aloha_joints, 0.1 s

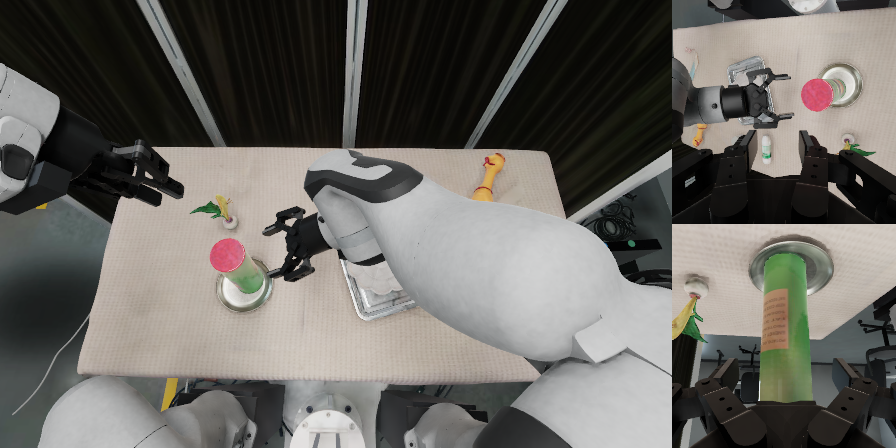R joints 29 6 4 -142 86 128 -5, 342 144 178, -19 81 -55, -97 -22 0, 83. L joints -37 -52 39 -136 3 98 121, 342 255 439, 2 -46 -89, -9 88 -46, 38. Camera 117 -1 893, 39 1 -92, 5 -100 1
[-0.638, -0.903, 0.678, -2.380, 0.051, 1.703, 2.108, 0.44, 0.510, 0.100, 0.068, -2.477, 1.501, 2.241, -0.092, 0.98]

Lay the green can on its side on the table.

[-0.638, -0.903, 0.678, -2.380, 0.051, 1.703, 2.108, 0.44, 0.514, 0.108, 0.071, -2.473, 1.512, 2.246, -0.096, 0.98]
